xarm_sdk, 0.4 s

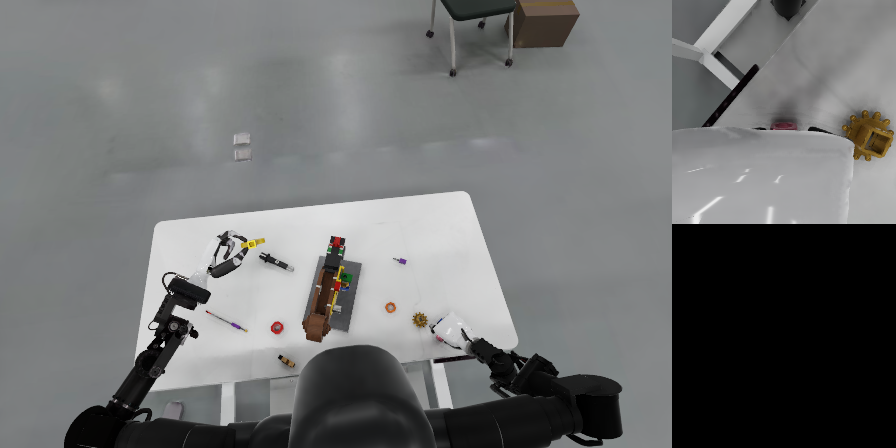R 265 -323 16, -13 13 -98, 71 70 0, 38, tips -59 130 185, -67 184 196, -55 135 143, -77 133 138, -98 136 136. L 437 201 401, 19 -98 -2, 82 15 55, 10, tips 23 139 189, 29 170 200, 30 137 150, 52 135 148, 72 138 148. Camera 2 -7 1229, 50 -1 -87, -6 -100 -2
right.set_servo_cartesian([264.6, -322.9, 16.4, -180.0, -10.3, 134.4])
right.set_gripper_position(365)
right.move_thumb(-58.7, 129.9, 185.2)
right.move_index(-67.1, 184.0, 196.2)
right.move_middle(-54.9, 134.7, 143.2)
right.move_ring(-77.2, 133.3, 137.7)
right.move_little(-97.7, 136.4, 135.6)
left.set_servo_cartesian([437.0, 201.4, 401.4, 92.4, 56.9, 13.0])
left.set_gripper_position(101)
left.move_thumb(22.9, 139.3, 188.8)
left.move_index(28.6, 169.7, 199.9)
left.move_middle(29.7, 136.9, 150.5)
left.move_ring(52.1, 134.6, 147.7)
left.move_little(72.3, 137.5, 148.2)

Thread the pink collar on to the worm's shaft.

right.set_servo_cartesian([264.0, -324.1, 15.9, -180.1, -10.3, 134.4])
right.set_gripper_position(0)
right.move_thumb(-57.2, 133.4, 183.8)
right.move_index(-64.9, 174.7, 195.2)
left.set_servo_cartesian([436.9, 201.4, 401.5, 92.3, 56.8, 12.9])
left.set_gripper_position(0)
left.move_thumb(23.0, 139.3, 188.9)
